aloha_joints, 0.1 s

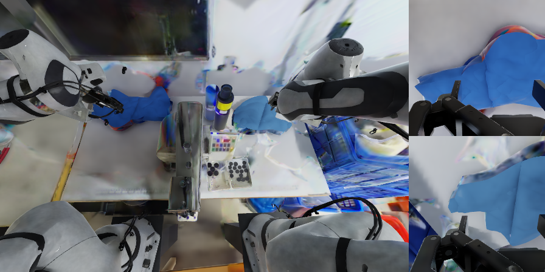R joints 13 -10 -27 -151 -16 153 23, 458 -355 175, 18 -8 -98, 43 90 0, 88. L joints -44 -9 60 -145 1 151 33, 483 365 180, 20 -7 -98, 32 95 0, 88. Camera 70 1 718, 46 -3 -89, -3 -100 2
[-0.761, -0.162, 1.042, -2.539, 0.011, 2.628, 0.574, 1.00, 0.225, -0.181, -0.467, -2.641, -0.286, 2.666, 0.409, 1.00]

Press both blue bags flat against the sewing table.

[-0.683, -0.236, 0.987, -2.572, 0.127, 2.606, 0.501, 1.00, 0.199, -0.250, -0.463, -2.679, -0.326, 2.637, 0.420, 1.00]
